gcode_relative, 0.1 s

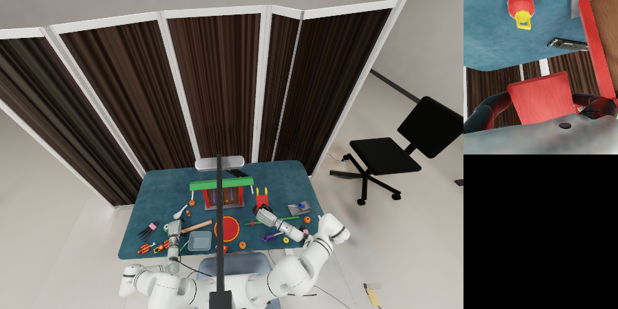R 391 -206 250, 84 -11 -53, 22 96 16, 69, tips 0 89 126, -9 146 139, -14 82 80, -29 82 69, -48 84 66. L 388 306 50, 27 -45 -85, 95 26 16, 79, tips -2 78 128, 11 147 140, 14 82 76, 29 81 63, 47 85 58. Camera -106 -20 1255, 69 -2 -73, -7 -100 -4

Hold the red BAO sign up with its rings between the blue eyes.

T1 G91 G1 X-1.3 Y15.4 Z6.2 A-0.9 B-1.3 C1.6 S24.5
T2 G91 G1 X-2.0 Y2.9 Z16.1 A1.7 B-0.6 C-2.1 S85.5
